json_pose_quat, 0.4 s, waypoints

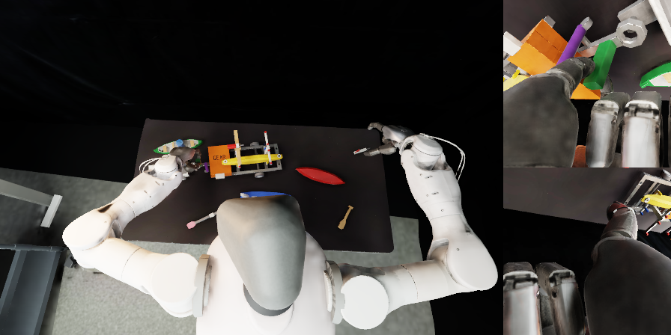R 510 -403 252, 8 30 -95, -97 26 0, 94, tips -56 -47 194, -56 -158 197, -20 -80 98, 0 -81 92, 18 -88 81. L 465 289 93, 4 -28 -96, 98 22 -2, 12, tips -38 85 188, -37 110 193, -16 79 100, 3 80 94, 21 85 83. Camera 67 45 1156, 34 1 -94, 4 -100 0
{"right": {"position": [0.510, -0.403, 0.252], "rotation": [0.125, -0.603, 0.783, 0.093], "gripper": 0.094, "thumb": [-0.056, -0.047, 0.194], "index": [-0.056, -0.158, 0.197], "middle": [-0.020, -0.080, 0.098], "ring": [0.000, -0.081, 0.092], "little": [0.018, -0.088, 0.081]}, "left": {"position": [0.465, 0.289, 0.093], "rotation": [0.105, 0.618, 0.773, -0.096], "gripper": 0.012, "thumb": [-0.038, 0.085, 0.188], "index": [-0.037, 0.110, 0.193], "middle": [-0.016, 0.079, 0.100], "ring": [0.003, 0.080, 0.094], "little": [0.021, 0.085, 0.083]}}

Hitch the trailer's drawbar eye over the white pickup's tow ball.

{"right": {"position": [0.510, -0.402, 0.252]}, "left": {"position": [0.464, 0.293, 0.076], "rotation": [0.130, 0.615, 0.769, -0.115], "gripper": 0.000}}
